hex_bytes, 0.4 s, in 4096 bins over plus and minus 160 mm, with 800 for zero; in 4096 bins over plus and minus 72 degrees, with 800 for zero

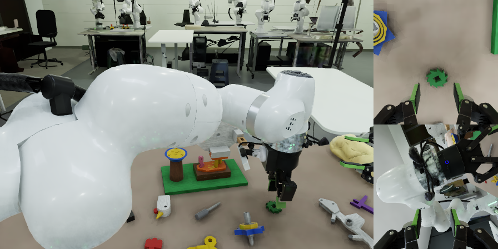R 347 300 467, -97 -2 25, -10 93 -34, 51. L 244 497 545, 0 100 0, -3 0 100, 58. Camera 541, 0 45 89, 100 0 0

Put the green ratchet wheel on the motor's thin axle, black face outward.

8008008008008008006D180B80A93980080080056C
